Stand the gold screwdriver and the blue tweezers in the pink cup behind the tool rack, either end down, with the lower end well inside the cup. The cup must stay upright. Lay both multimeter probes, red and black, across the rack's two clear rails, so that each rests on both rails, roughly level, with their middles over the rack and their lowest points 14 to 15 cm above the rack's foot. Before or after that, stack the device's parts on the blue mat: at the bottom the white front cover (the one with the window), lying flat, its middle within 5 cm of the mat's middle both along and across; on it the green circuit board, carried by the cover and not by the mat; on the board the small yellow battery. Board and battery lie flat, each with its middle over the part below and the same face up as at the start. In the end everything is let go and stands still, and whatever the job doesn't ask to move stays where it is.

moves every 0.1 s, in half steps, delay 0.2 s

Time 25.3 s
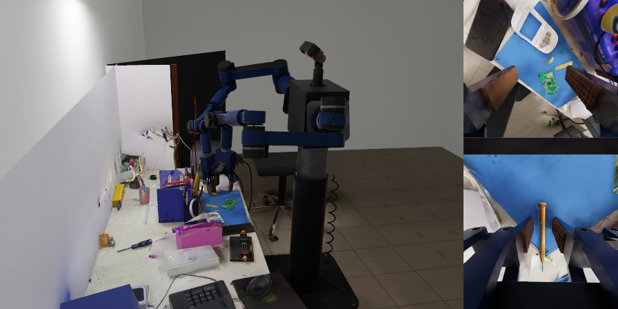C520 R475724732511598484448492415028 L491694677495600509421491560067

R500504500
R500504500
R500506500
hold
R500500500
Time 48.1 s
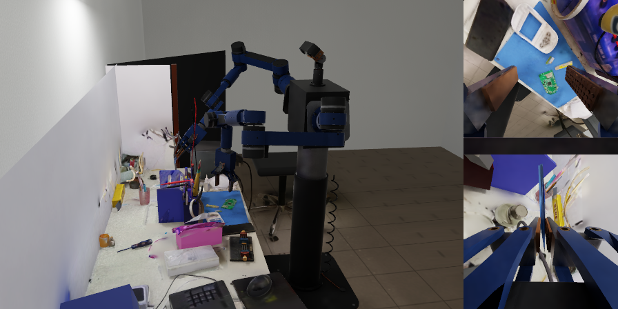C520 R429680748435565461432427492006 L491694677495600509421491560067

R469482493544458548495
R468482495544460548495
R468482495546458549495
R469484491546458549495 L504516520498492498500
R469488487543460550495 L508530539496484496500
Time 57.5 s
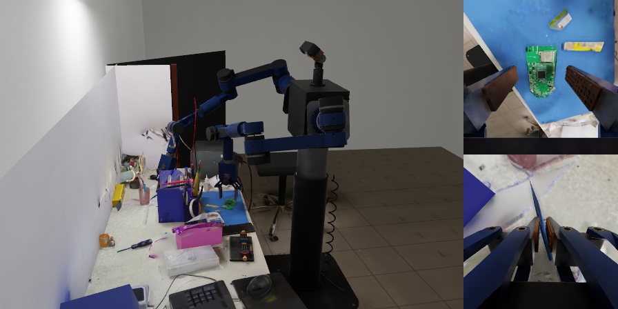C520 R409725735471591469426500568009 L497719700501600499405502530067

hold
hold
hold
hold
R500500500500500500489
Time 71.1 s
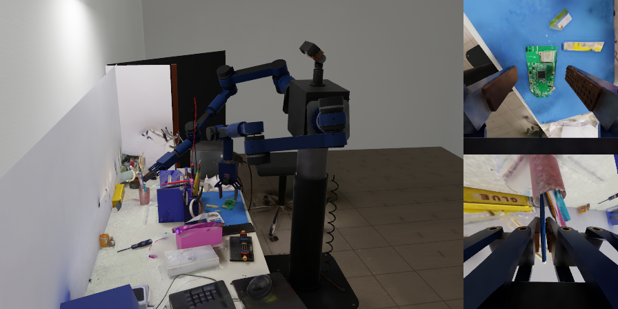C520 R394697713431544443557484419008 L497719700501600499405502530067

hold
hold
R500500500500500500514
R500500500500500500513
R500500500500500500511
hold
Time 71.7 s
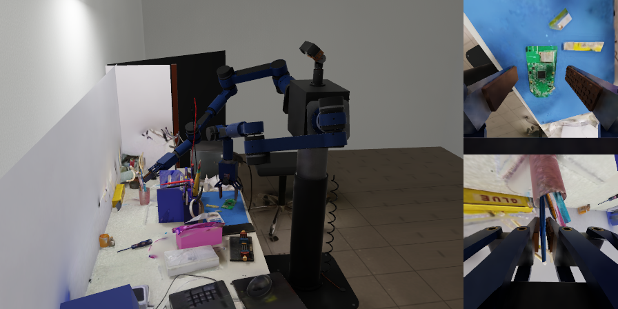C520 R394698713431544443557484419013 L497719700501600499405502530067

hold
hold
hold
hold
hold
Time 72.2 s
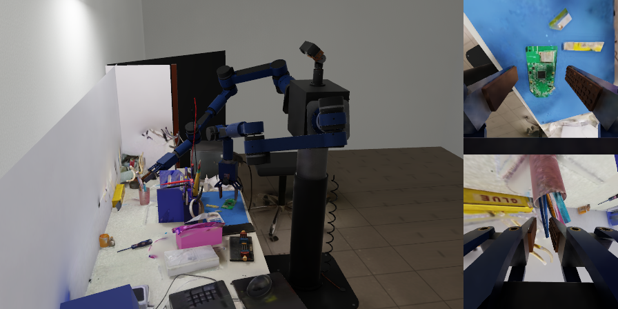C520 R394698713431544443557484419019 L496719700501600499405502530067

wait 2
R509490513 L500516500
R515480528 L498530500
R524470543500500500506 L500534500
R531464549500500500506 L502534500
R546452565502502500514 L502526500
R563444572502502500512 L502518500
R571452571500500500515 L502506500500500500493
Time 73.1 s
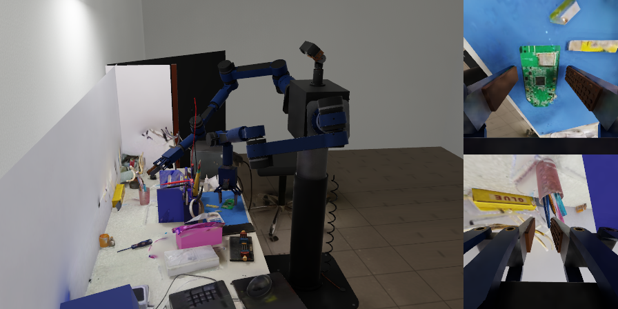C520 R402691722431544443557485419025 L496726700501600499405501530067

R576464566500500500510 L502496500500500500493
R559478550500500500509 L498496500500500500484
R543486534500500500505 L500498500500500500489
R520494520 L500498500500500500481
R503498506 L500500500500500500483
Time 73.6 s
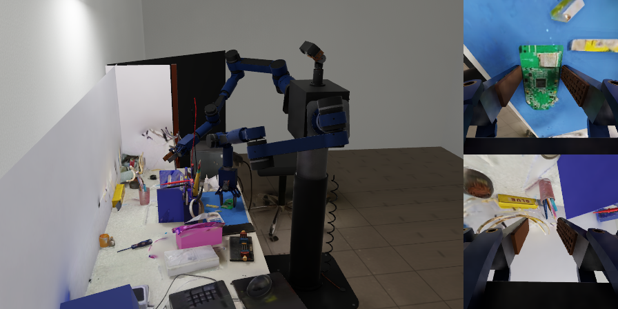C520 R421681738431544443557485419043 L496727701501600499405501530055

L500500500500500500484
L500500500500500500484
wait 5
L500480498
L498458496
L484468458500482500490
L470486419500466500490
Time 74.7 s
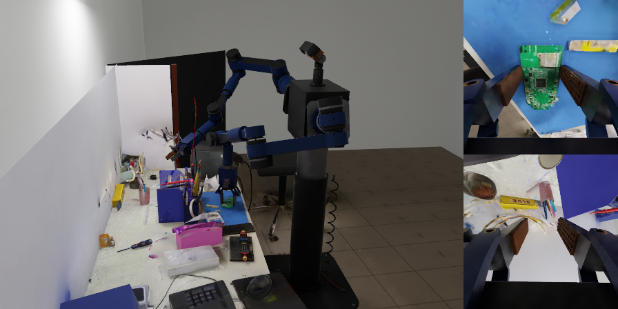C520 R422680738431544443557485419044 L496724700501600499405501530055

L462498398500458500490
L460502390500454502490
L462504390500456500490
L462504394500456500490
L468504413500464500490
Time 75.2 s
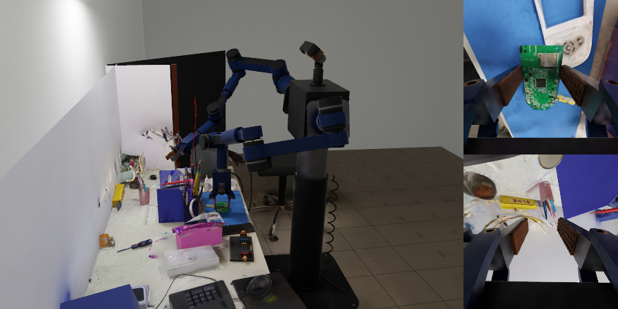C520 R422680738431544443557485419044 L487721674501600499400501491055

L478502434500474500490
L488510463500486500490
L497518490
L500510498500500500522
L500502500500500500521
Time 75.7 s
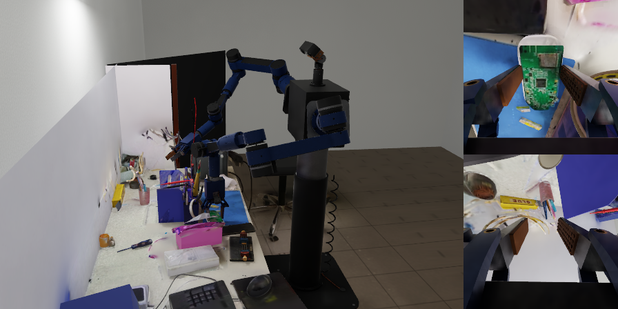C520 R422680738431544443557485419044 L482723660501600500404501470054

L500500500500500500518
L500500500500500500505
hold
hold
L500512496
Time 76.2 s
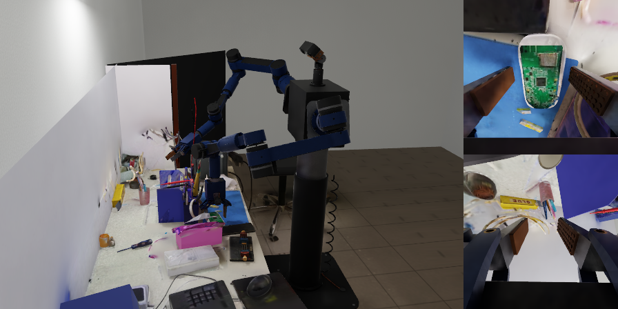C520 R422680738431544443557485419044 L482724660501600500404501470074

L500522496
L500518498
L500514498
L500508500500502500475
L500502500500502500475
L500500500500500500483
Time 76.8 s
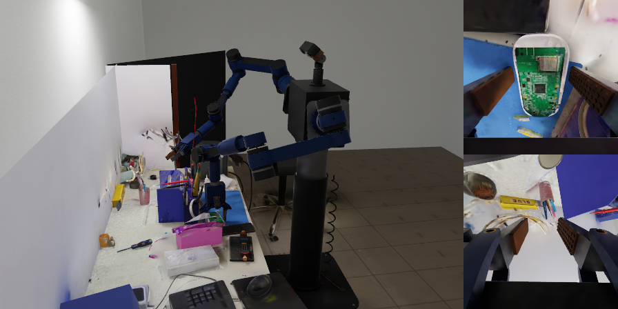C520 R422680738431544443557485419044 L482728659501600500404501471071

L500500500500500500484
L500500500500500500484
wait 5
L506488503
L512476503
L518478526
L525482549
L535488574
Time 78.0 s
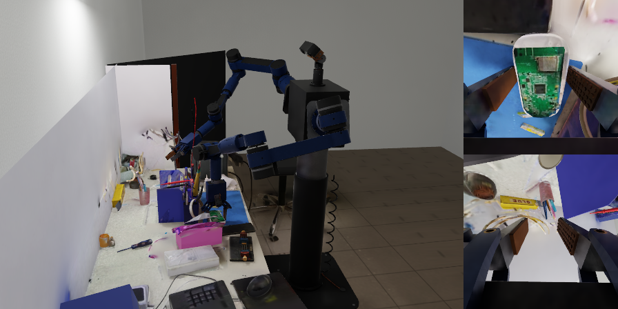C520 R422680738431544443557485419044 L484725661501600500404501471067

L538494588500502500490
L539496592500504500490
L537498594
L530500579500504500490
L528502567
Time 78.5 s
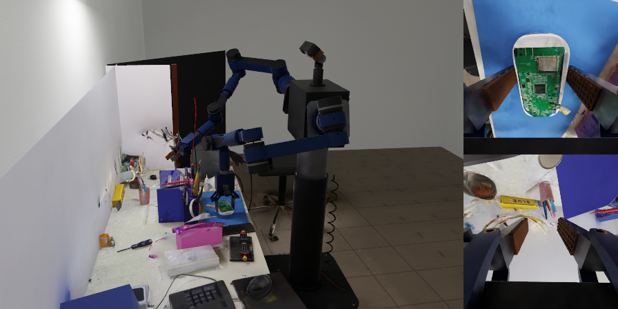C520 R422680738431544443557485419044 L493723682501600500404501472067

L516514540
L510526519
L505522507
L504516502
L500508500500502500514
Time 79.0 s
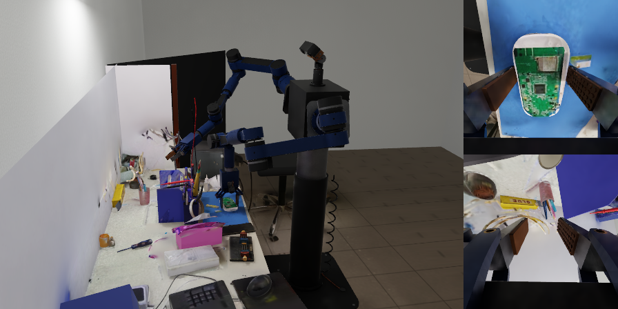C520 R422680738431544443557485419044 L498726694501600499404501473067

L500500500500502500509
L500500500500500500508
hold
hold
hold
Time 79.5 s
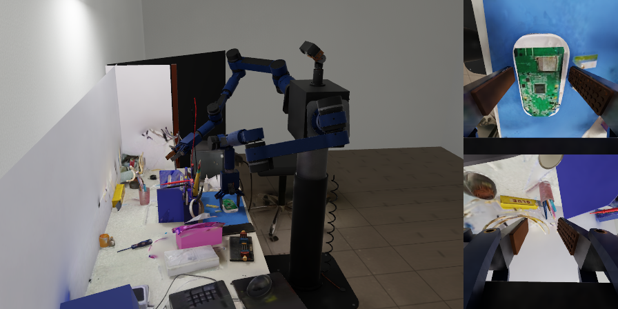C520 R422680738431544443557485419044 L498727694501600499404501474074

L500476502
L500454502
L478454504500472500491
L459458506500446500491
L453468507500440502481
L451478509500438500487
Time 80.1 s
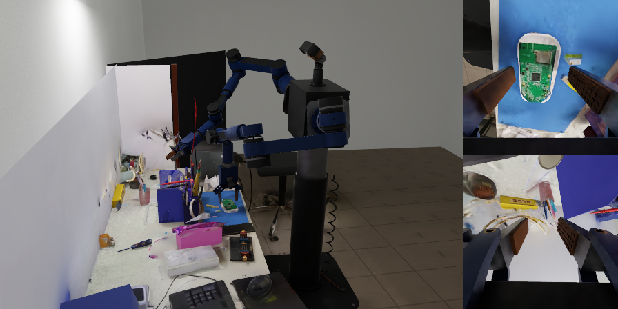C520 R422680738431544443557485419044 L495719694501600500409501459069

L451480509500438500481
L451480509500438500489
L453486507500440500483
L455492508500440500489
L475516506500468500493
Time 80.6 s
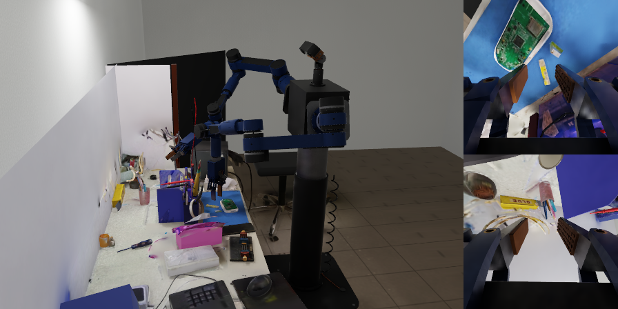C520 R422680738431544443557485419044 L480713696501600500455501411037

L494538503500494500500
L502524502
L502506500
hold
hold
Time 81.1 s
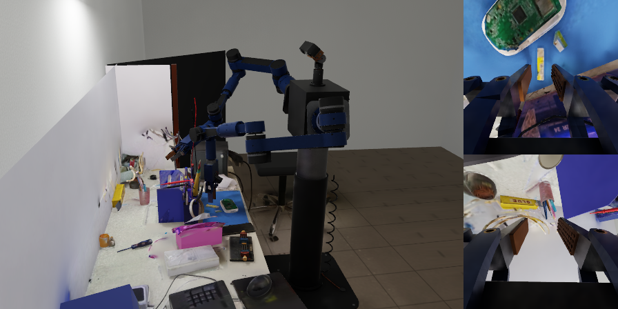C520 R422680738431544443557485419044 L477717697501600500469501405030

L500514502
L500526502
L502530502500502500500
L502532500
L502524500
L500514500
